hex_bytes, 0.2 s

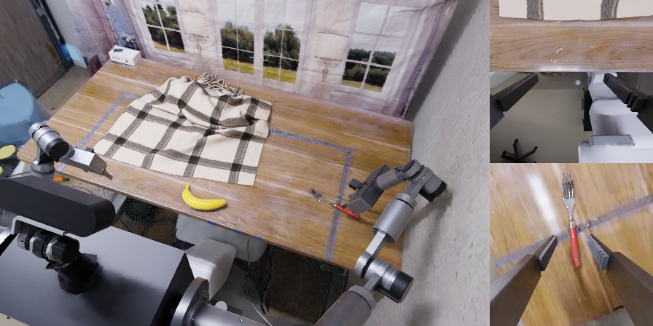R 347 992 592, -25 94 25, 65 -3 76, 43. L -511 966 688, 10 96 25, 94 -1 -33, 92. Camera 1067, 0 80 60, 100 0 0

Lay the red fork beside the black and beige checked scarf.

7798349717E07F871790B800800800800800800000
